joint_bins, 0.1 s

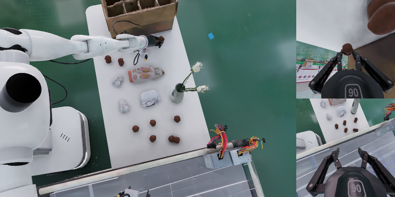R joints 147 -9 -102 72 -63 -92 11, 343 -351 340, 26 45 -85, 94 -32 12, 74. L joints -64 72 14 -48 10 -52 -143, 585 470 54, 51 39 -77, -66 75 -6, 38. Camera 404 -215 1333, 4 24 -97, 99 -15 0

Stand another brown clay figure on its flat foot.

128 128 128 128 128 128 128 192 130 125 133 125 127 129 138 0
